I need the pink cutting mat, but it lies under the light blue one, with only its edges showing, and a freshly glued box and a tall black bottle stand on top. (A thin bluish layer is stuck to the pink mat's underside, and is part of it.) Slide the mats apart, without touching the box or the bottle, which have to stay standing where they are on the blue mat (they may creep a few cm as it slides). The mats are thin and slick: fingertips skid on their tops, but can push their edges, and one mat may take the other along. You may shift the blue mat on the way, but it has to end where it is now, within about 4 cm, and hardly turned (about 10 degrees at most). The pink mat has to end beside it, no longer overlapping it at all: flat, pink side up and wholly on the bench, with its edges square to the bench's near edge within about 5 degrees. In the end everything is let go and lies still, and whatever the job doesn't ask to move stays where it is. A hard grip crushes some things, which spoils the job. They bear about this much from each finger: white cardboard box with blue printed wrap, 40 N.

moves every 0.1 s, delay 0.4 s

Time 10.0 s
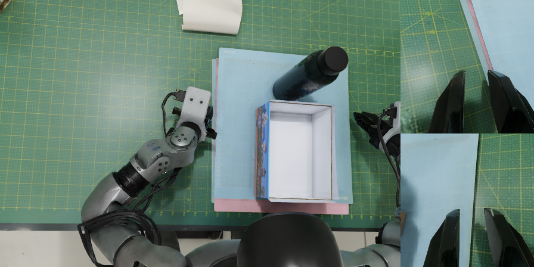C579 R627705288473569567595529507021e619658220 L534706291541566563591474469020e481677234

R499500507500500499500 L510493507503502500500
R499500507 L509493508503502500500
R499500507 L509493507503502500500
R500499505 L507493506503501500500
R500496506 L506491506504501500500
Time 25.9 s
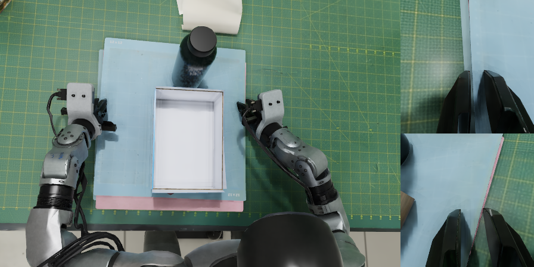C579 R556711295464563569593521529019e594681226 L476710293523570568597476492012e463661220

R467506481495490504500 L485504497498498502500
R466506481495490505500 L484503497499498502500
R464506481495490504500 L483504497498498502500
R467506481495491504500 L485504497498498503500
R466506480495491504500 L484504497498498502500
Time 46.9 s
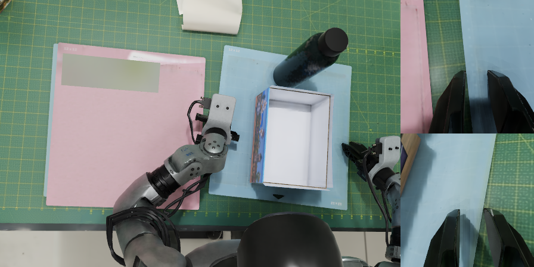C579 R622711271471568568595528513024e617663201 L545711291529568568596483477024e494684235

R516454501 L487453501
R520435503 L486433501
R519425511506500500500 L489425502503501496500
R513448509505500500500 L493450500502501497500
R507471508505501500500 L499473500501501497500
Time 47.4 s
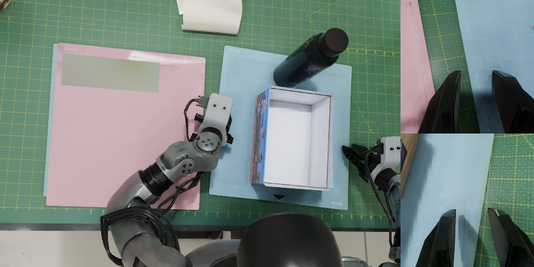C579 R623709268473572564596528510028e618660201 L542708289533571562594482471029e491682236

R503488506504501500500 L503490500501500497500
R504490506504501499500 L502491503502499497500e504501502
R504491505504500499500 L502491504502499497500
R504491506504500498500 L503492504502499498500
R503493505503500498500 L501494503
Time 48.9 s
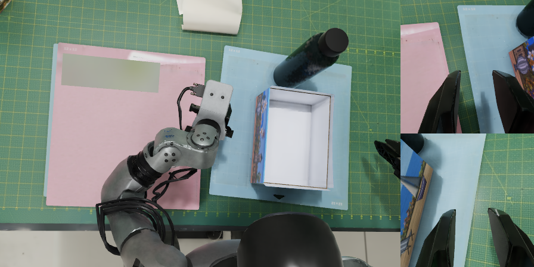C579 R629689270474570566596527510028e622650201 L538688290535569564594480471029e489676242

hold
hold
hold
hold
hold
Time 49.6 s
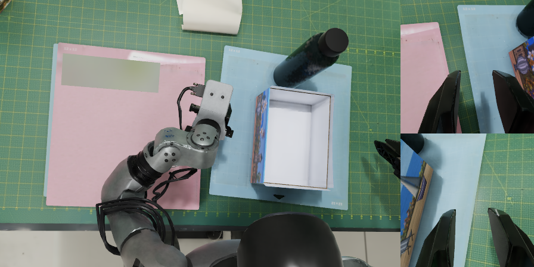C579 R629689270474570566596526510028e622650201 L538688290535569564594480471029e489676242

done
